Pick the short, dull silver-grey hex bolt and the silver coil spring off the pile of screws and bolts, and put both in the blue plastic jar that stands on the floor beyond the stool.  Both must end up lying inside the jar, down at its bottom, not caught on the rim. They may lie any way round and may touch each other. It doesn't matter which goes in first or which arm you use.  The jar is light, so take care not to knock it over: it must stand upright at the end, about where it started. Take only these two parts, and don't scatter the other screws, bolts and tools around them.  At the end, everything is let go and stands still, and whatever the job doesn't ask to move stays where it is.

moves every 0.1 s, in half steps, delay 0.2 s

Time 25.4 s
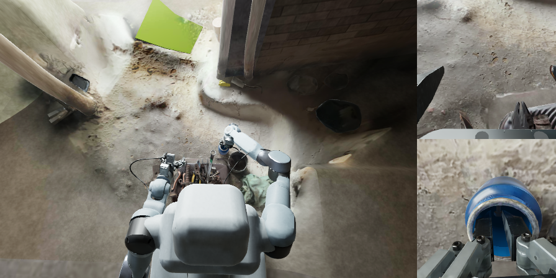C569 R528875374489599505592512462013e581752308 L455830352517560578597501478101e428772204

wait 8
R504476499
R506452498
R504416500
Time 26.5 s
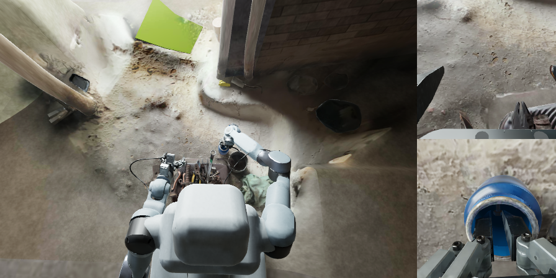C569 R529875373489599505592512462013e582752308 L455830352517560578597501478101e428772204

R500390500
R495386491
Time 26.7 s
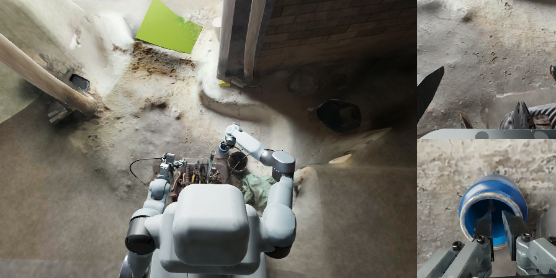C569 R531869372490599504592511462013e587750308 L455830352517560578597501478101e428772204

R489390483
R476424458500482500500
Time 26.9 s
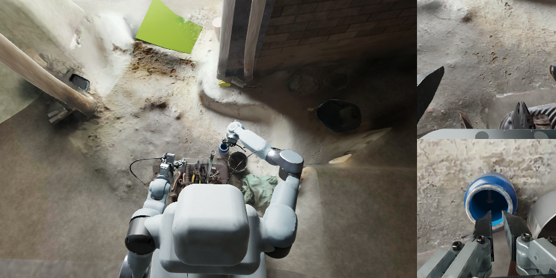C569 R532858372490599504592511461013e594746307 L455830352517560578597501478101e428772204

R469456443501468497500e521494488
R474482452501476497500e509504490
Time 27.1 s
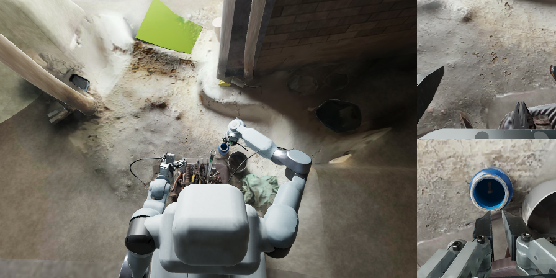C569 R532849370490599504592511463013e599742307 L455830352517560578597501478101e428772204

R475492450499480498506
R476496441500476496506
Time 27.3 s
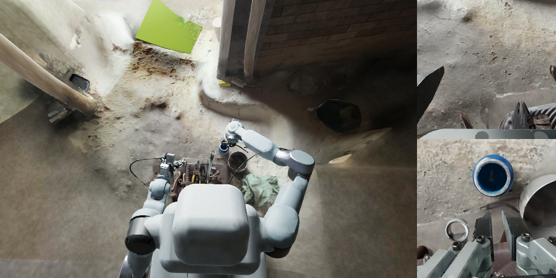C569 R529845364491600504596510473013e601742306 L455830352517560578597501478101e428772204

R469498435499474496500
R469498433499472496511
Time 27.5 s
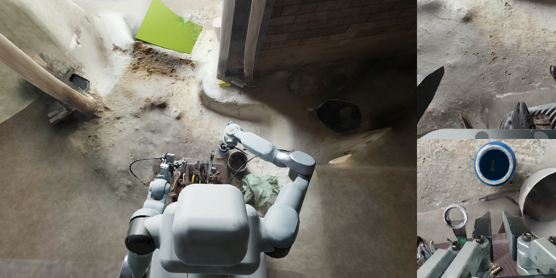C569 R527845360492600503598509480015e601742305 L455830352517560578597501478101e428772204

R471498432500472496510
R469498433499474496507
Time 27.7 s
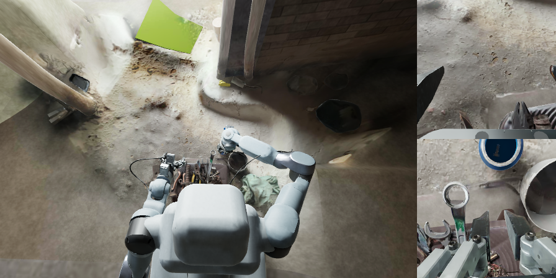C569 R525845354493600503599507489019e602742305 L455830352517560578597501478101e428772204

R470500430499474496500
R468500431499472496500
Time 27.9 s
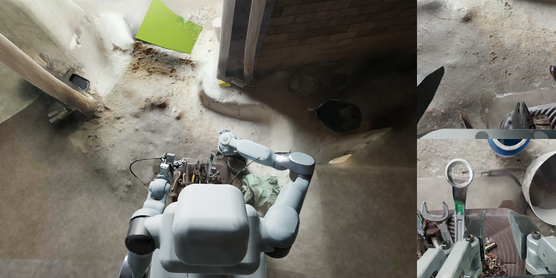C569 R522845347495600502600505498026e602742305 L455830352517560578597501478101e428772204

R467498429499472496500e487490516
R469500435500472496500e482486521
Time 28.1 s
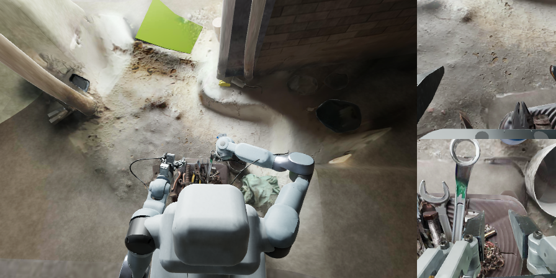C569 R520845341497600501600503507027e601742305 L455830352517560578597501478101e428772204

R472502442500472496500
R474502448499476496500
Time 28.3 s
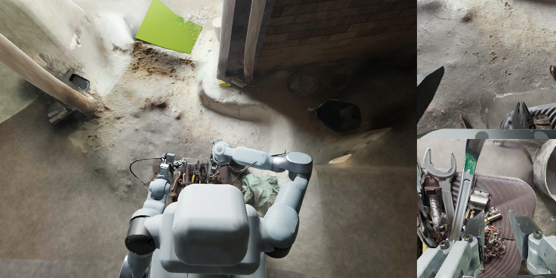C569 R517845334498600501599502517027e600742306 L455830352517560578597501478101e428772204

R486500467499484498500
R488506474500492500500e489486517
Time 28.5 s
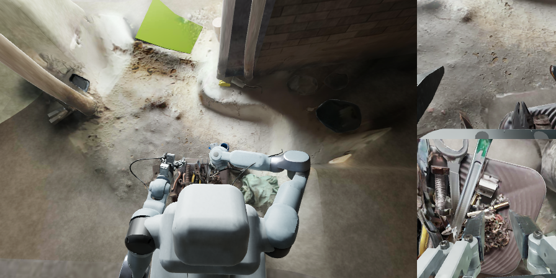C569 R514845328500600501597500526027e598741308 L455830352517560578597501478101e428772204

R491510476e487486517
R492510477
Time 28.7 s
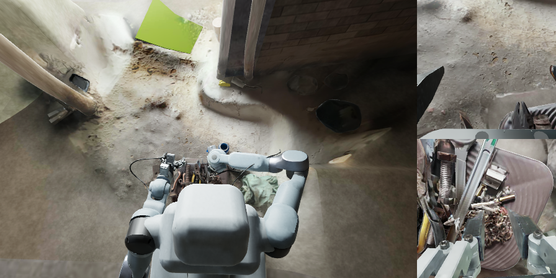C569 R513846325500600500595500530027e597741308 L455830352517560578597501478101e428772204

R491508480
R489508483
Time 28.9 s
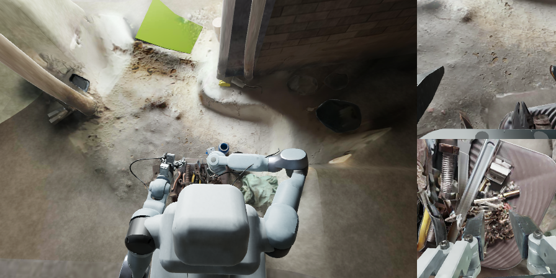C569 R513847323500600501595500531027e596740310 L455830352517560578597501478101e428772204

R492506484
R494506485e489492510
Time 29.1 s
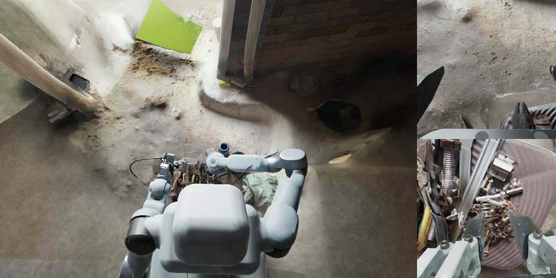C569 R512848322500600501595500531027e596741310 L455830352517560578597501478101e428772204

R492506484e490492512
R493504488
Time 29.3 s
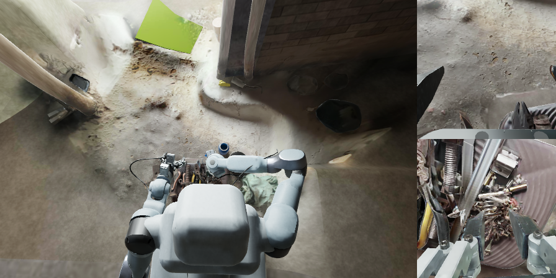C569 R511849320500600500595500531027e595741310 L455830352517560578597501478101e428772204

R495502491
R496500495
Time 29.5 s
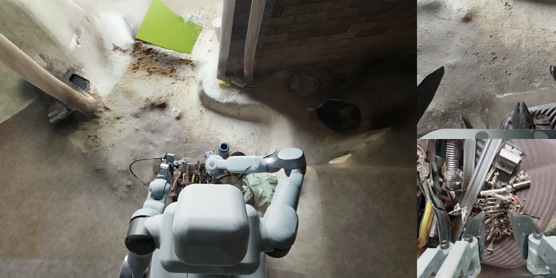C569 R511849319500600500595500531027e594740311 L455830352517560578597501478101e428772204

R497500497
R497500497
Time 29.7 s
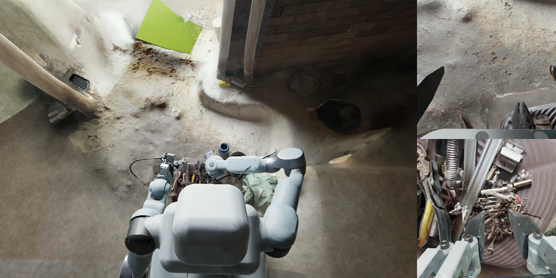C569 R511850319500600501595500531027e594740311 L455830352517560578597501478101e428772204

R497498497
R497498497
R497500497
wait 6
R498512501500508500500
R496524501500514500500
R497526503499514498500
R498522505500508500500
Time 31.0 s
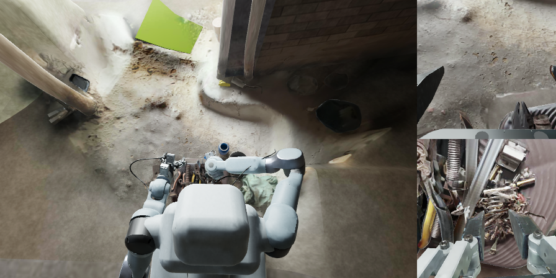C569 R510851318500600501596500528027e593741311 L455830352517560578597501478101e428772204

R500518504
R503516503
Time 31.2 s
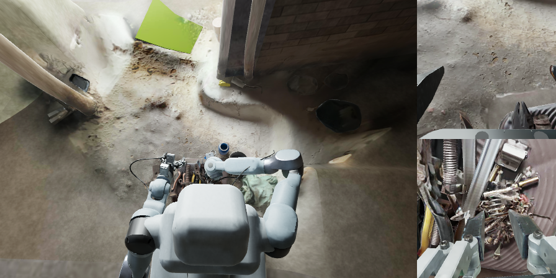C569 R510854318500600500597500524027e592743310 L455830352517560578597501478101e428772204

R503514501
R501514502
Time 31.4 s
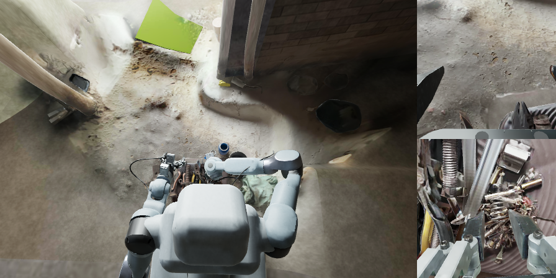C569 R509855319500600501597500524027e592744310 L455830352517560578597501478101e428772204

R501516502
R503512501
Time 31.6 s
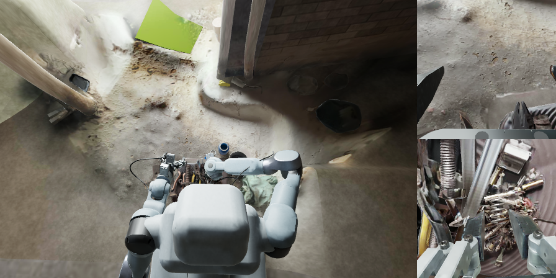C569 R509856319500600501597500523027e592744309 L455830352517560578597501478101e428772204

R503506501499502498473
R503502501499502498473
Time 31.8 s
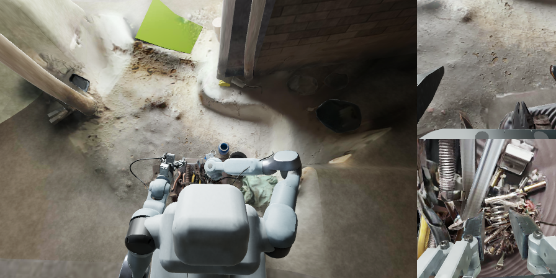C569 R509858319500600501597500523027e591745309 L455830352517560578597501478101e428772204

R501500502500502500483
R501500502500500500487
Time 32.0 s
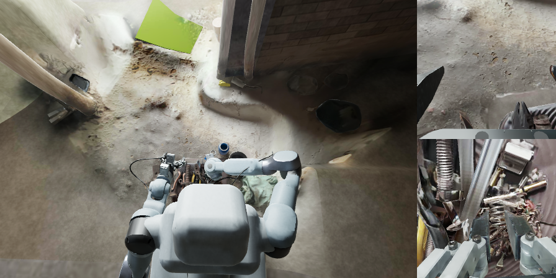C569 R509858319500600500597500523016e591745309 L455830352517560578597501478101e428772204

R501500502500500500487
R503500501500500500487
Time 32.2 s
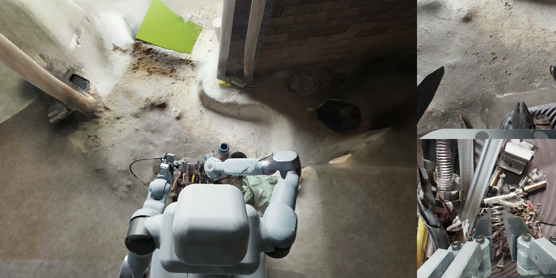C569 R509858319500600500597500523014e591745309 L455830352517560578597501478101e428772204

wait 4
R501480502
R501458502
R503438520
R509430537
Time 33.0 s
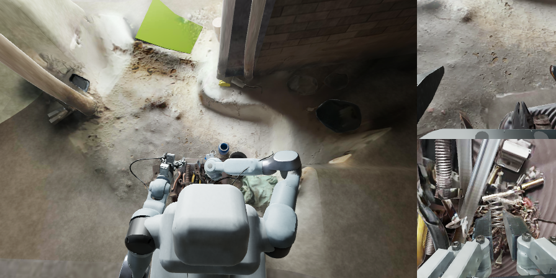C569 R510856318501600500597499523014e592744310 L455830352517560578597501478101e428772204

R518454560504500499490
R521482569
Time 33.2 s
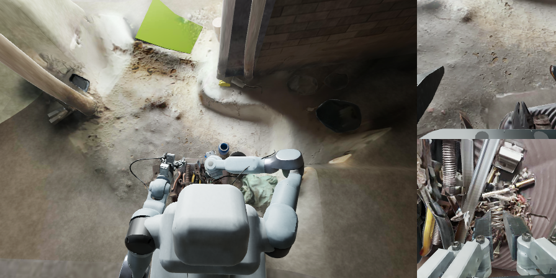C569 R511850320501600500597499523014e593741311 L455830352517560578597501478101e428772204

R524498566503502497490
R528498571503504497490
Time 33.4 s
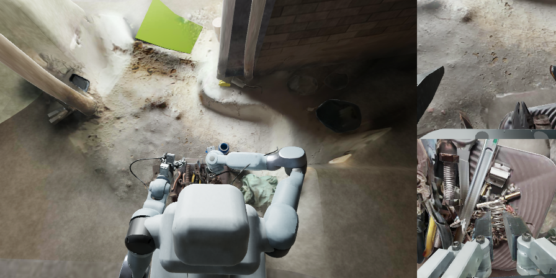C569 R512846326501600501597499524014e595738312 L455830352517560578597501478101e428772204

R524498572504502499490
R524498572
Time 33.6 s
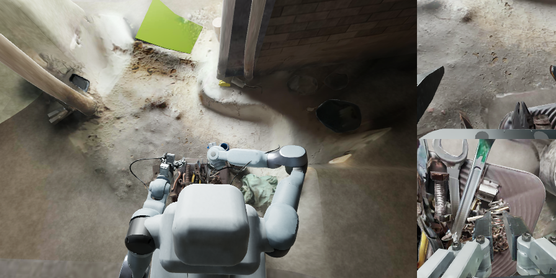C569 R515846332502600502597498523014e595737312 L455830352517560578597501478101e428772204

R526500571503502497490
R527500573
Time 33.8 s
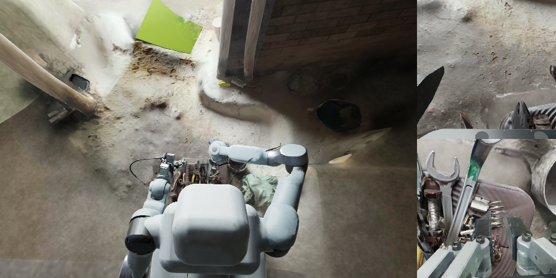C569 R517846339502600503597498523014e595735313 L455830352517560578597501478101e428772204

R524498570503502497490
R524498572505502496490e484470521
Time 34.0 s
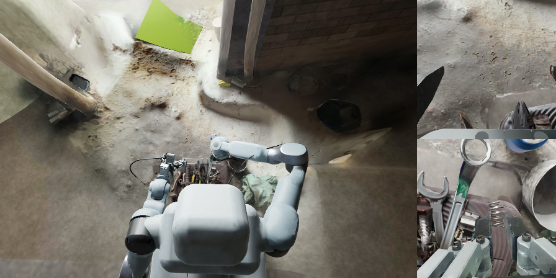C569 R520846346503600503597496523014e594734314 L455830352517560578597501478101e428772204

R523498575e479466525
R528498571
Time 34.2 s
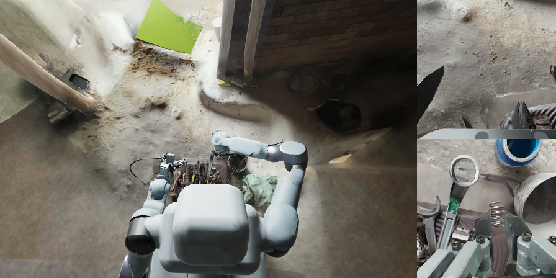C569 R522846352504600504597495522014e593732315 L455830352517560578597501478101e428772204

R531514565503502497490
R523526557
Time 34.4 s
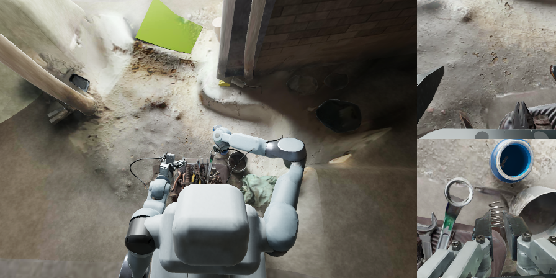C569 R524846359504600505597495523014e591730318 L455830352517560578597501478101e428772204

R519530546503502497490e468488518
R515520529e473478519
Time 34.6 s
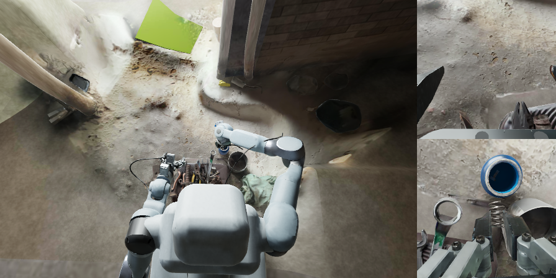C569 R526847366505600506597494523014e589729319 L455830352517560578597501478101e428772204

R513518519
R507522512
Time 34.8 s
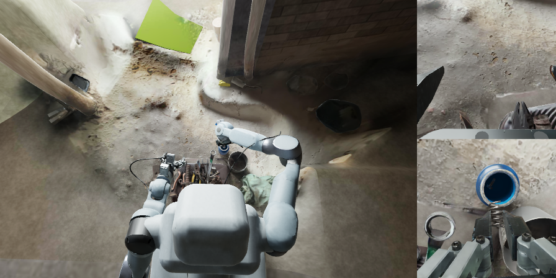C569 R528851369505600506597493522013e586728320 L455830352517560578597501478101e428772204

R504526505
R501524504e480494509
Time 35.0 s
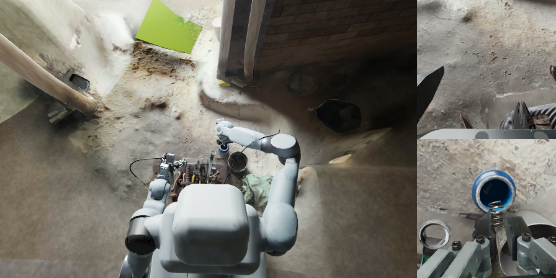C569 R528852371506600507597493522013e585728321 L455830352517560578597501478101e428772204

R501518504e479488512
R507512508
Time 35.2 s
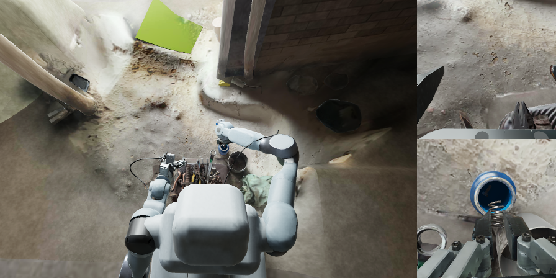C569 R529855371506600507597493522013e583729321 L455830352517560578597501478101e428772204

R505512509
R502514506
